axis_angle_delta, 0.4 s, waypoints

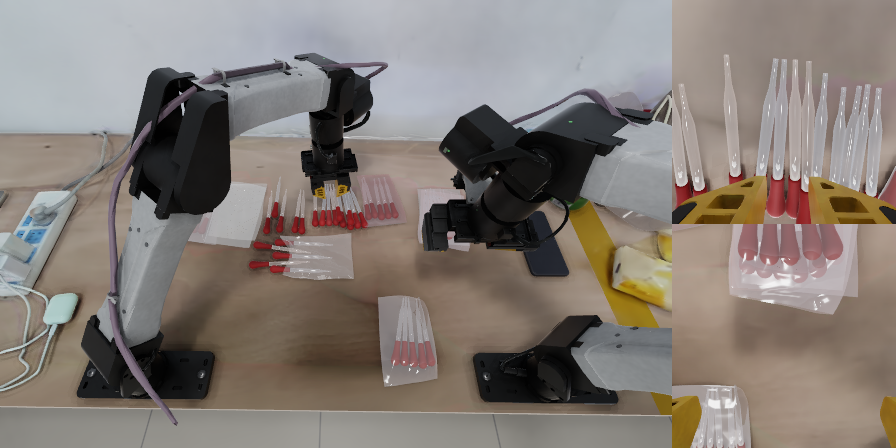R 181 -198 115, 17 -1 -99, 0 -100 1, 93. L 346 26 42, -8 -1 -100, 13 -99 0, 20. Camera -79 1 562, 55 2 -83, 1 -100 -2

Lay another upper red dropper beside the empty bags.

right position: 0.0 0.0 0.0; rotation: 0.40 -0.38 0.83 0.1; gripper: 9.4
left position: -0.9 -1.1 -0.1; rotation: -0.66 0.68 0.33 1.5; gripper: 2.1
